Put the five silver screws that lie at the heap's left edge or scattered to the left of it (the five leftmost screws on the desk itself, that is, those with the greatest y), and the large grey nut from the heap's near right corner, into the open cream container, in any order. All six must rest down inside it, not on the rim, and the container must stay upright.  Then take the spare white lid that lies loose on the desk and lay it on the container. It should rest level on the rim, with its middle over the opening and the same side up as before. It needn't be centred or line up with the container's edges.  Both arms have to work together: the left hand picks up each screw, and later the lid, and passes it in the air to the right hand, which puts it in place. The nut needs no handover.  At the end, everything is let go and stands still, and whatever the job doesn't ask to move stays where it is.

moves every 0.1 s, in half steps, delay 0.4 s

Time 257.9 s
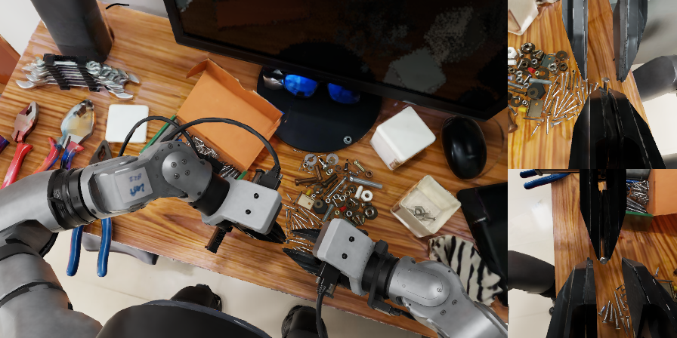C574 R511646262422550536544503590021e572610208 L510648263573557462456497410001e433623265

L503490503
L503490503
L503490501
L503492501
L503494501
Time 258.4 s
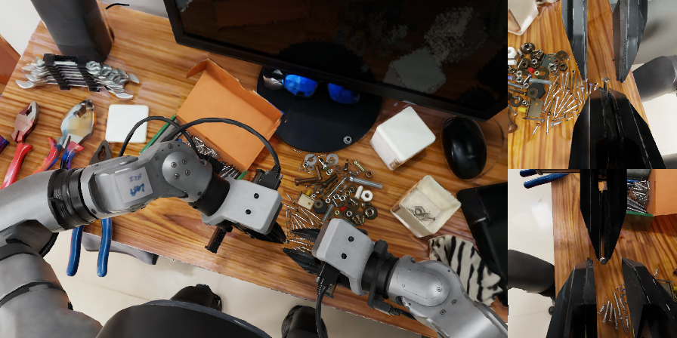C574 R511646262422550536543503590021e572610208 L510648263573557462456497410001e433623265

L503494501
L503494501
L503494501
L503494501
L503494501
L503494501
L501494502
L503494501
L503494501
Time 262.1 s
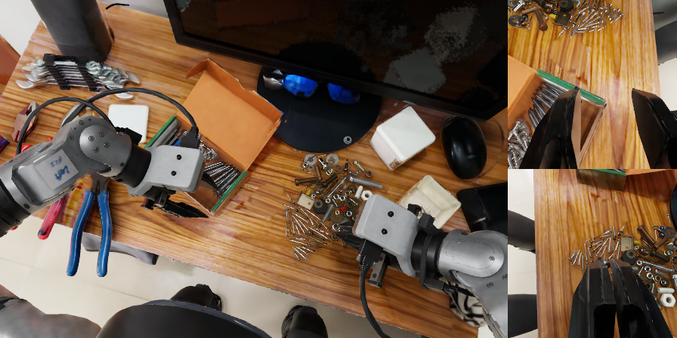C574 R529644266436572528540500591005e573601211 L483651278570568480478493403040e419611254

R604510532480508456496 L377504597510462524513
R586506526485506465496 L401518598506462525512
R569502520489506472496 L422532598502462527506
R542498512493504485496 L449536577498468526500
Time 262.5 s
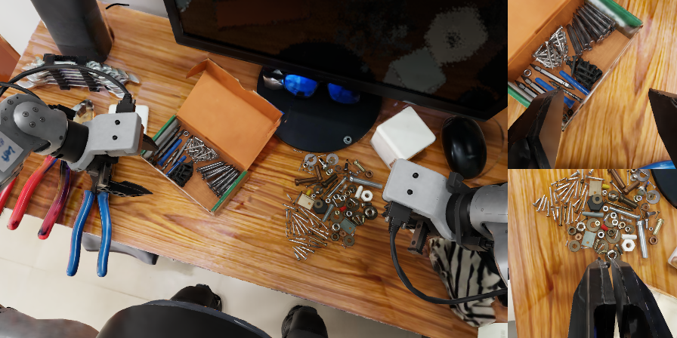C574 R547646273460590516540502592005e572600221 L460652292564577495502493400067e417607251

R522494510500502492496 L459532557496474522500
R508494506 L473522527497484516500
R502492508 L480512510499492509500
R505492509 L484504503500496506500
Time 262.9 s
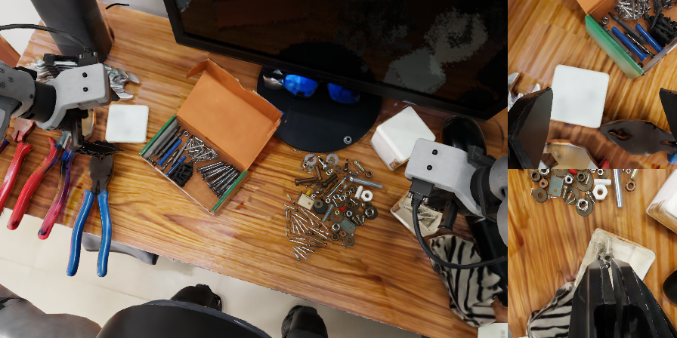C574 R558648276475597508541503591005e570600227 L450654308556582509519498402078e420611256

R504492507 L489500504
R504490507 L490498503
R502490508 L492496502
R504492507 L492496502
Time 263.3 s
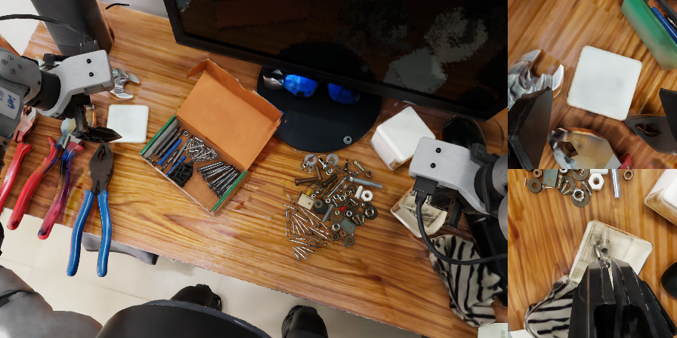C574 R559648276477597507542503591005e570600227 L447658313549586512527498404078e423613260

R505490509 L493496504
R504490507 L493498504
R504492507 L492498502
R503490510 L492498502
R505490509 L492498502
R504492507 L492496502
R502490508 L492496502
R505510509 L492516500
R509528510 L494534500
R507550510 L494544500
R507558510 L493542504
R505550511 L491534505
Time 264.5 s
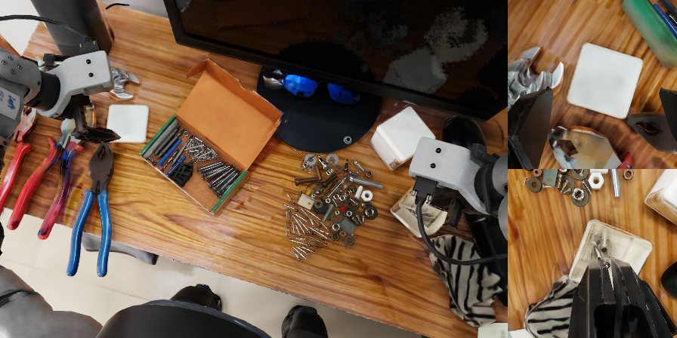C574 R559648276477597507542503591005e570601227 L447658312549587511527497404078e423614260

R505538511 L489526505
R505516511 L487518500
R505502509 L489512499
R505494509502502499514 L489508499501496502460
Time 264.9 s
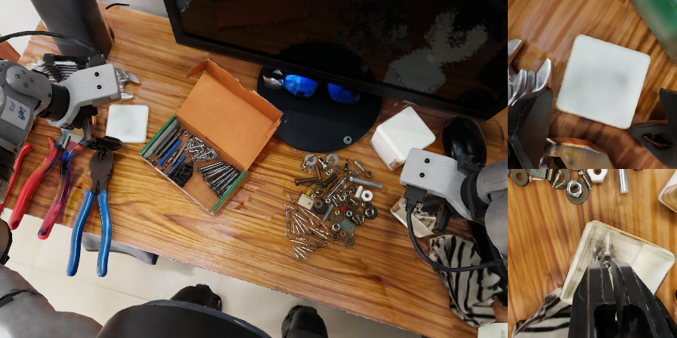C574 R560658276477597507541504591005e569605228 L448665312549586511527497404078e424617260

R505494509502502499507 L489506499499496503460
R505494509 L491506497497498503460
R503492510 L490506495497498503460
R502492508 L492506496497498503460
